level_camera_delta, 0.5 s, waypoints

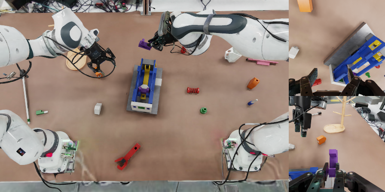R 30 759 577, -71 68 18, 19 -6 98, 18. L -193 826 454, 42 86 -29, 80 -21 56, 70. Camera 1039, 0 94 34, 100 0 0

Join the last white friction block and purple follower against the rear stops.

R499498504501501500482 L421555380520572526499
